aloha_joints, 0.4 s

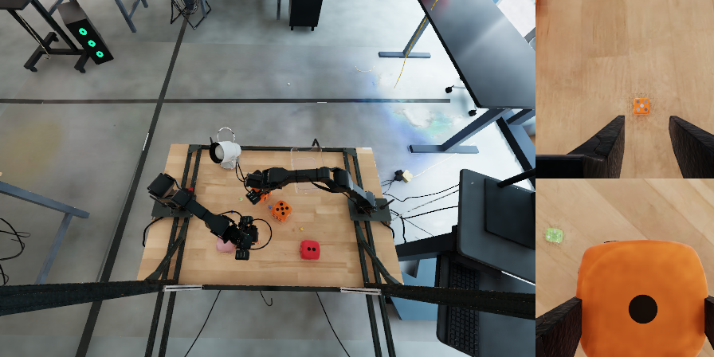R joints -1 134 118 -58 13 41, 67 53 100, 24 24 -94, 70 -72 0, 69. L joints -27 103 59 -16 -13 -23, -170 86 58, -3 -52 -85, -100 6 0, 28. Camera -319 29 1056, 42 -1 -91, 2 -100 1
[-0.463, 1.803, 1.021, -0.284, -0.226, -0.410, 0.35, -0.023, 2.330, 2.051, -1.016, 0.234, 0.711, 0.87]

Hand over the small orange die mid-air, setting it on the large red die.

[-0.455, 1.878, 0.995, -0.172, -0.223, -0.412, 0.33, -0.011, 2.281, 2.103, -1.103, 0.215, 0.641, 0.82]
